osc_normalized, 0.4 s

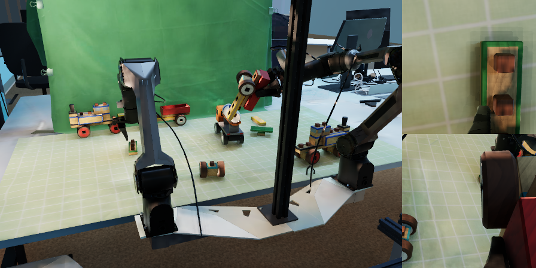R 219 -89 261, 40 84 -36, 90 -28 34, 52. L 453 281 58, 22 -8 -97, -17 -98 5, 57. Camera -689 424 499, 88 -31 -36, -33 -94 0

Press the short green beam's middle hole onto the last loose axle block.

[0.001, 0.000, 0.000, 0.000, 0.000, 0.000, 0.20, 0.049, 0.054, -0.022, 0.047, -0.012, 0.005, -0.16]
